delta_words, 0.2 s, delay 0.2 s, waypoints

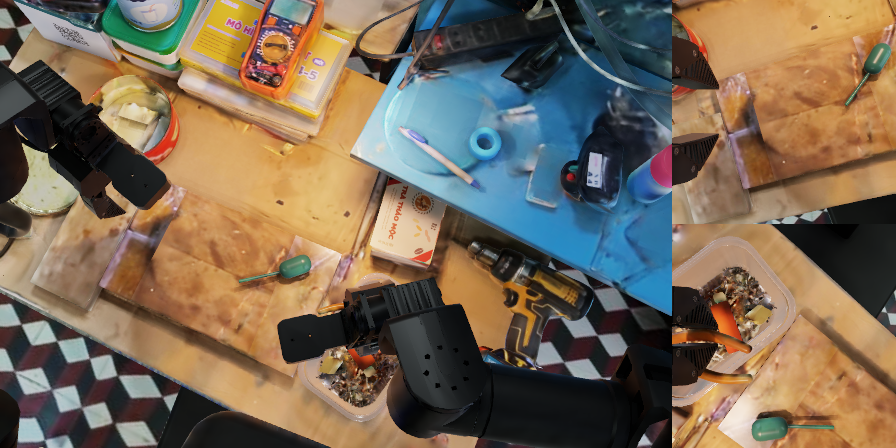R 32 971 92, -11 99 -3, -23 0 97, 14. L -289 911 278, 0 100 0, -65 0 -76, 43. Camera 1108, 0 97 25, 100 0 0

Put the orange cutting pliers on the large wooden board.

R left 47 up 9 away 11 ccw 6 close 14 L right 0 close 1
